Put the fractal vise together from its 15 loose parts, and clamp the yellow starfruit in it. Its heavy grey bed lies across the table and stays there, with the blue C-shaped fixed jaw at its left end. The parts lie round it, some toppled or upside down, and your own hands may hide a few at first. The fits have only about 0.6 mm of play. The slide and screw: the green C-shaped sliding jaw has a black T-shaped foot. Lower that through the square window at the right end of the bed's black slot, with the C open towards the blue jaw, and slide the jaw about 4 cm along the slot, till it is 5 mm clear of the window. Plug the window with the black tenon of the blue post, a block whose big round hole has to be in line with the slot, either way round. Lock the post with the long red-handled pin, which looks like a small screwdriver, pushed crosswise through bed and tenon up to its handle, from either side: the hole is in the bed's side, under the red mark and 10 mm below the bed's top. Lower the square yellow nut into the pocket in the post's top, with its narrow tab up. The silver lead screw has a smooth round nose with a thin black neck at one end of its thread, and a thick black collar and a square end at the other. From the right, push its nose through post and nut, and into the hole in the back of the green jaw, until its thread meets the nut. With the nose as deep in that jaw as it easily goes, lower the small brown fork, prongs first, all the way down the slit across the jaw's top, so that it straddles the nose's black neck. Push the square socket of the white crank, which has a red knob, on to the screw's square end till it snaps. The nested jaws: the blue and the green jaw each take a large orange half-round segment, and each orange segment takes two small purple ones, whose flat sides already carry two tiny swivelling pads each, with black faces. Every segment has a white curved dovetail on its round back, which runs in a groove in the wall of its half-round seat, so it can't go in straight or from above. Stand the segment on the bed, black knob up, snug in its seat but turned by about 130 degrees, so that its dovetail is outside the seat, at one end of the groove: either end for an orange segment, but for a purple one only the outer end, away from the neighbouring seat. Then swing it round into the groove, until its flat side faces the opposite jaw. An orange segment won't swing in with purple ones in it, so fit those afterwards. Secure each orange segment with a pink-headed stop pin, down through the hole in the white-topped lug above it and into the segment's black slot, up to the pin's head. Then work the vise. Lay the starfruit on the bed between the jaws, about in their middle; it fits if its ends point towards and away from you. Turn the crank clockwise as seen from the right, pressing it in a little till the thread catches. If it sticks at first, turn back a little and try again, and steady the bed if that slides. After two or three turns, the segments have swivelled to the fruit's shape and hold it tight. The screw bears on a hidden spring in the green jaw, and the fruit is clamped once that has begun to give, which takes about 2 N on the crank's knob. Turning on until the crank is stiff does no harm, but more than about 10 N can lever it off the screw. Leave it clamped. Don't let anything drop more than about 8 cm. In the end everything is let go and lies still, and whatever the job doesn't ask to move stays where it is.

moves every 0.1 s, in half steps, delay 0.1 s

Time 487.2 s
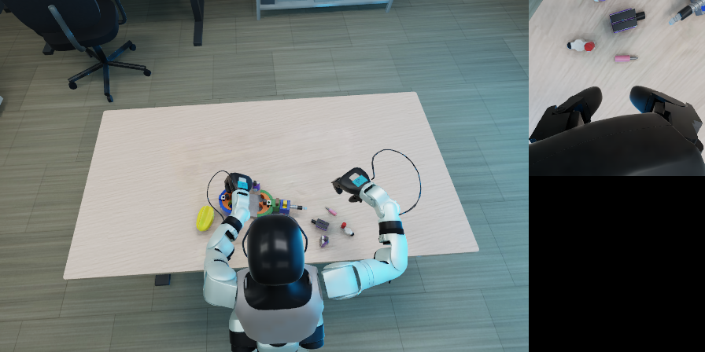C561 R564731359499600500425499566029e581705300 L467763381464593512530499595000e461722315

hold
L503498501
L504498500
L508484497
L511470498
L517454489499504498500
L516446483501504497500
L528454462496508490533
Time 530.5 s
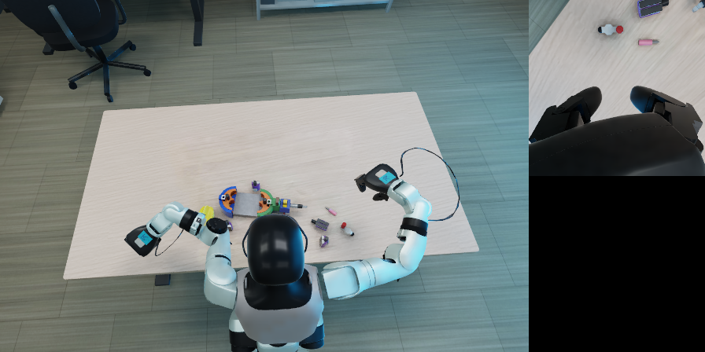C561 R580718355498600500425499566030e584695299 L392741332470583547415499448011e457713321

L456480562563530515493
L467464568562536516493
L468450562560538517493
L479436560555542517493
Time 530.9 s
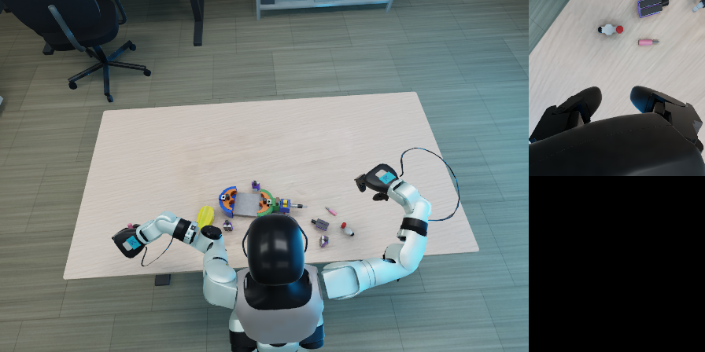C561 R580718355498600500425499566030e584695299 L383738334468571563409495460011e452717317

L484424562552546520493
L496420561548548520493
L502422560545548519493
L515424562543550516493
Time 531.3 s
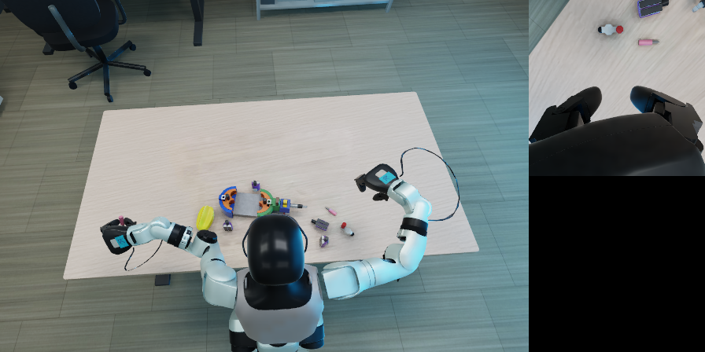C561 R580718355498600500425499566030e584695299 L379728338473562574404485478011e449719314

L521422560540554515493
L530422559536556516493
L536424558534558517493
L545430557530560514493
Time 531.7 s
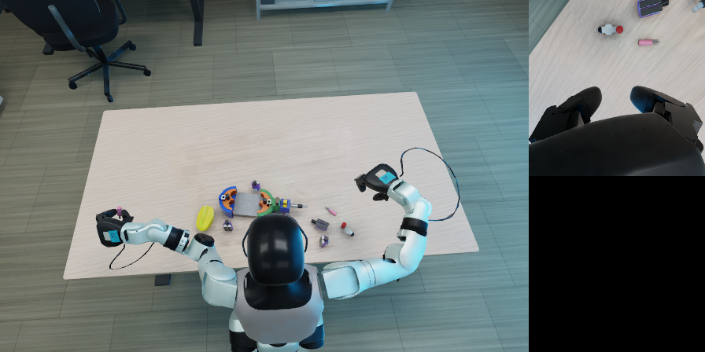C561 R580718355498600500425499566030e584695299 L380719342484558580403475499011e447719312

L550436554529560513493
L559440553525560510493
L564444550524562509493
L571448546521564508493e484508477
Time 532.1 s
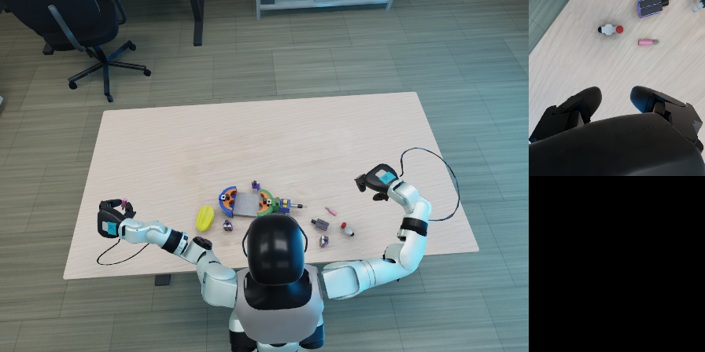C561 R580718355498600500425499566030e584695299 L385714347499561579408467524011e445720310

L574450544519564507493
L579456540518564506493
L581460539517564504493
L584468533513564502493
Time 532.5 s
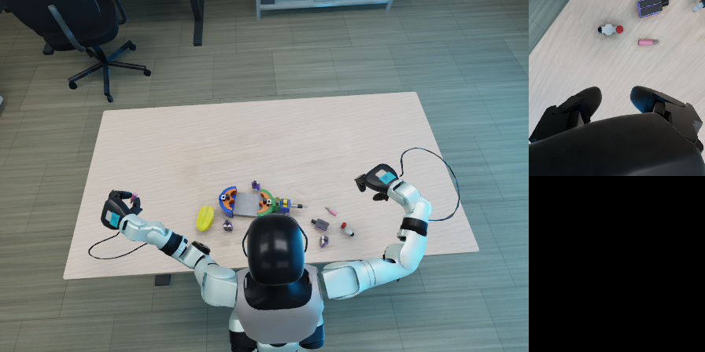C561 R580718355498600500425499566030e584695299 L393712351513568572419464547011e443721307

L586470529512564500493
L589476522508564497493
L590480517506566499493
L593484513504566495493
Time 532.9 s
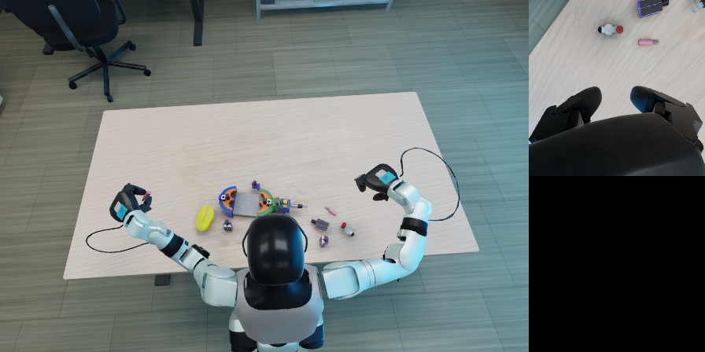C561 R580718355498600500425499566030e584695299 L402713353525576559434468569011e442722305

L593486510504566495493
L590488505503562493493
L588492497502562492493
L587494493500562488493
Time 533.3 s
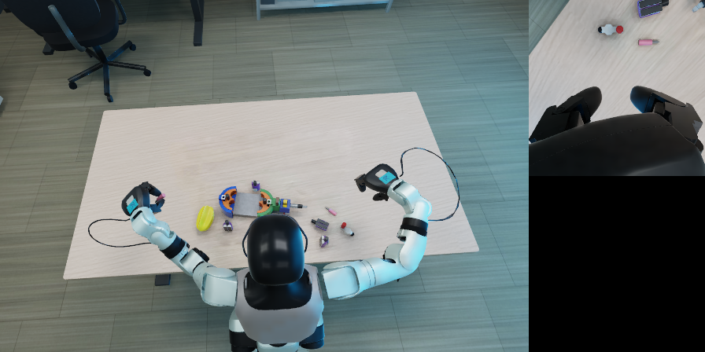C561 R580718355498600500425499566030e584695299 L412717353534585541453478585011e442723302

L590496489497562488493
L585496485497560488493
L579496484500556486493e488504477
L570490487504550483493e488502477
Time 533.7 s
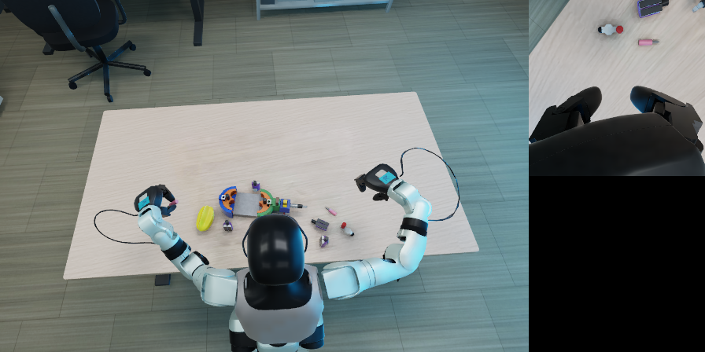C561 R580718355498600500425499566030e584695299 L421721349539590519471493596011e441724300

L564486489507546481493
L560484491509542480493
L556484491511540479493
L552482493511538479493
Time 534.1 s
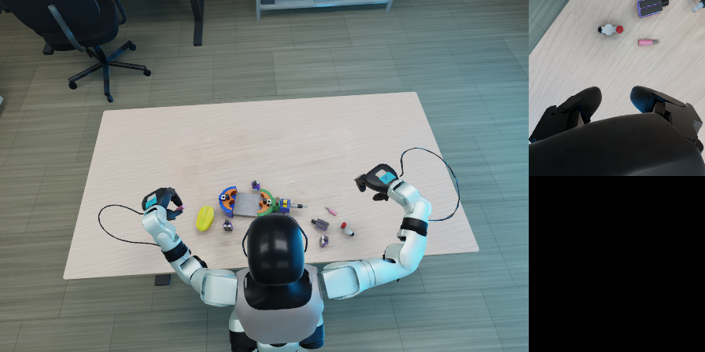C561 R580718355498600500425499566030e584695299 L425724347540591506482501598011e440725297

L550482493512536478493
L549482491512534478493e487496482
L549480491512534478493e485496479
L551480495511534477493
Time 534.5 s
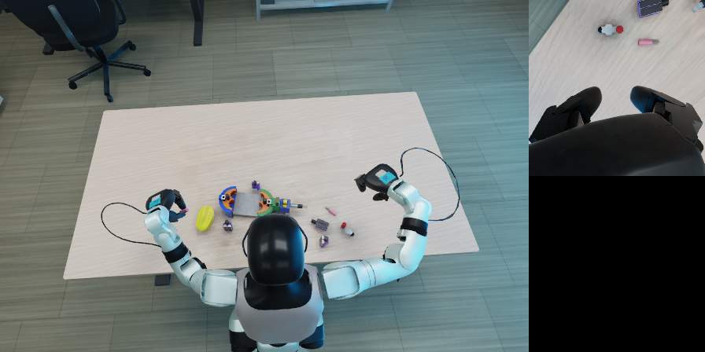C561 R580718355498600500425499566030e584695299 L428726345539592499488506599011e440725296

L547476499515530474493
L539474499516528476493
L537474498518526475493
L537474498518524475493
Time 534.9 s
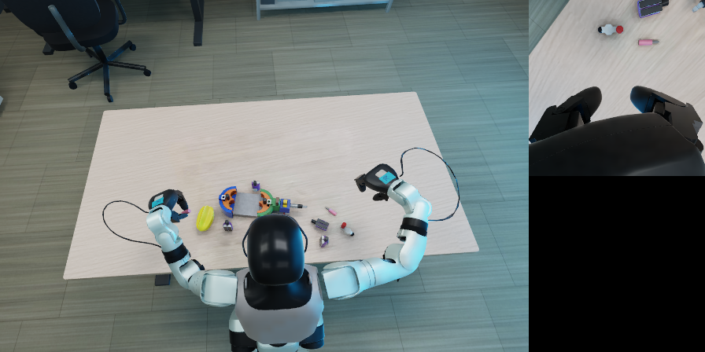C561 R580718355498600500425499566030e584695299 L429726345539592496492508599011e439725295

L537474498518524475493
L535474500518524475493
L535478500516524476493
L533480501512522478493
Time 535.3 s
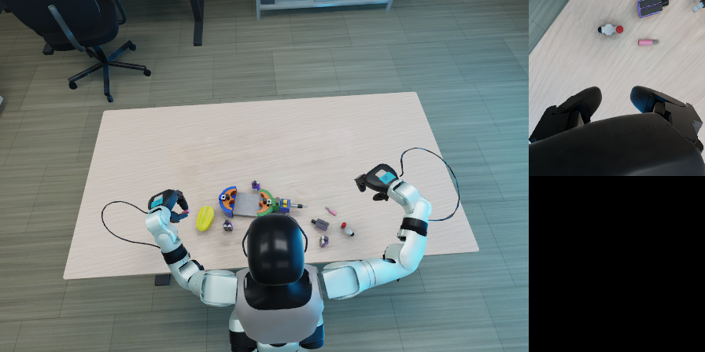C561 R580718355498600500425499566030e584695299 L430725345541591498493506600011e439725295

L532484502510520482493
L529486501509518485493
L524490501508516486493
L520492502505514490493
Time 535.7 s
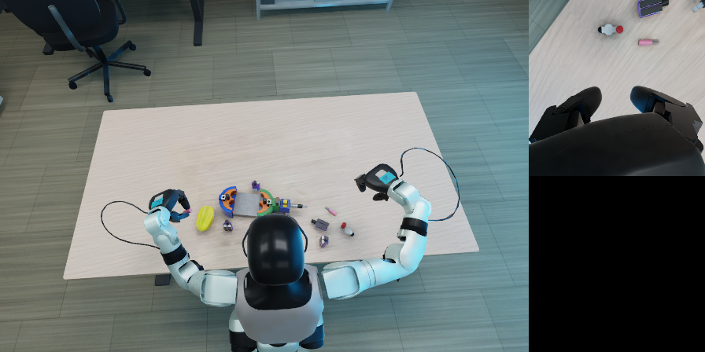C561 R580718355498600500425499566030e584695299 L431724345545589499498503600011e438725294

L514496500502510492493
L510498501501506494493
L507498500
hold
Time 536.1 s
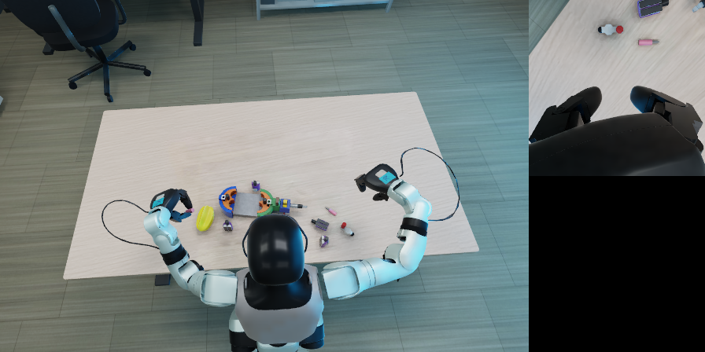C561 R580718355498600500425499566030e584695299 L433723345548588498502501600011e438724294

hold
hold
L498498501503500501493e494496494
L498494504506502501493e476486477
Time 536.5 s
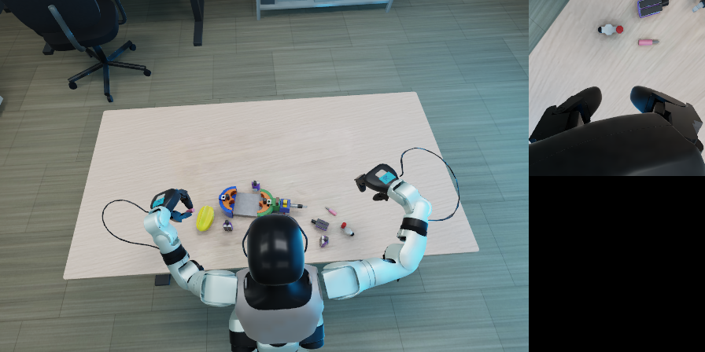C561 R580718355498600500425499566030e584695299 L434723345549587498503501600011e438724294

L498492504508502502493e459470457
L504496502e451458448
L510504501500500496493e457456454
L508506502499500494493e472464470
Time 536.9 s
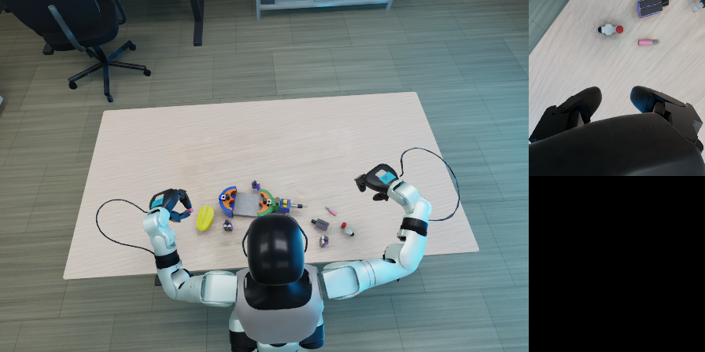C561 R580718355498600500425499566030e584695299 L433723344547588499503499600011e432720287

L505502504499498494493e487482487
hold
L496498500
L494496501
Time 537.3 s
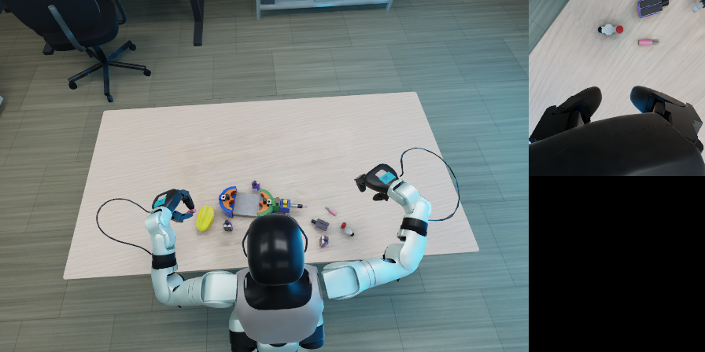C561 R580718355498600500425499566030e584695299 L435724345549587497504501600011e429716284

L494496501
L493496500
L494498499
L496498500
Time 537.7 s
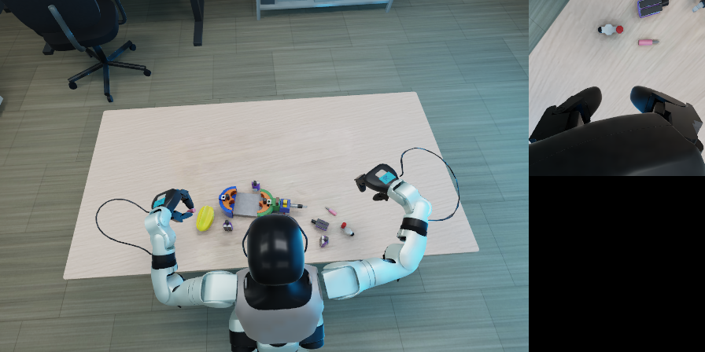C561 R580718355498600500425499566030e584695299 L434723345549587498503500600011e429716284

hold
hold
hold
L515496505501502494493
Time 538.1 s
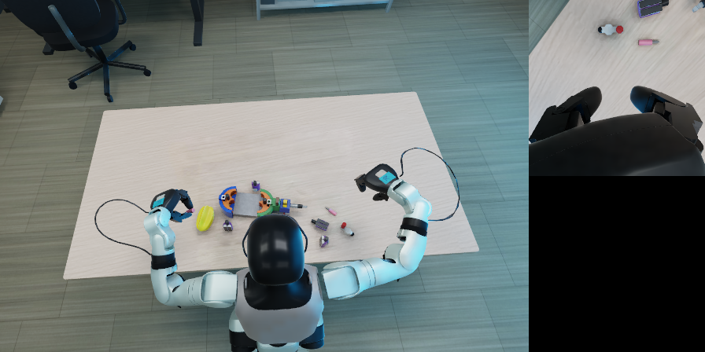C561 R580718355498600500425499566030e584695299 L434723345549587498502500600011e429716285

L530492510501502490493
L555490517499502479493
L574494520497504472493
L573496519494504471493
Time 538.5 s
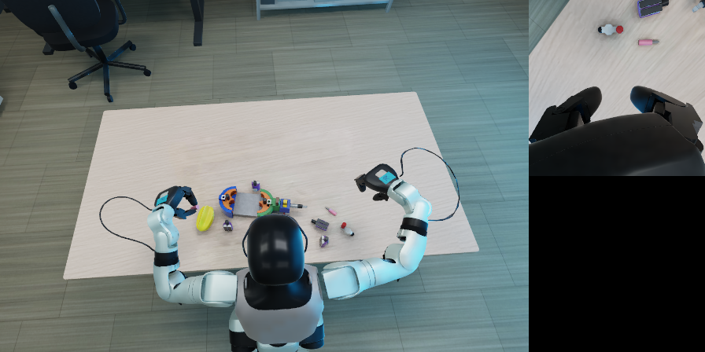C561 R580718355498600500425499566030e584695299 L439721347555584500503498600011e430716287

L574500520494504471493
L577500523494504468493
L575500522495504470493
L575500522497504472493
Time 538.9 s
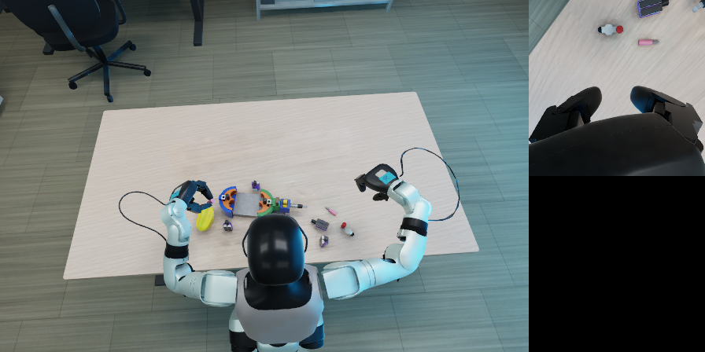C561 R580718355498600500425499566030e584695299 L452720352569572497505499600011e433719294

L579500522497504472493
L577502523497506472493
L577504523497506472493
L580508523495506470493
